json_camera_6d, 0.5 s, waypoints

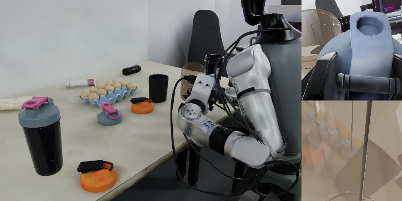R 137 -47 957, -97 -20 16, 25 -86 45, 72. L 170 -39 773, 41 -53 74, 90 35 -25, 42. Camera 411, 0 -93 -37
{"right": {"position": [0.137, -0.047, 0.957], "rotation": [-0.051, -0.473, -0.879, 0.252, -0.858, 0.447], "gripper": 0.072}, "left": {"position": [0.170, -0.039, 0.773], "rotation": [0.129, -0.771, -0.624, 0.901, 0.355, -0.251], "gripper": 0.042}}

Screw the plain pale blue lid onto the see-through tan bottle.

{"right": {"position": [0.138, -0.044, 0.959], "rotation": [-0.062, -0.479, -0.876, 0.253, -0.856, 0.450], "gripper": 0.031}, "left": {"position": [0.163, -0.062, 0.784], "rotation": [0.127, -0.794, -0.595, 0.918, 0.320, -0.232], "gripper": 0.000}}
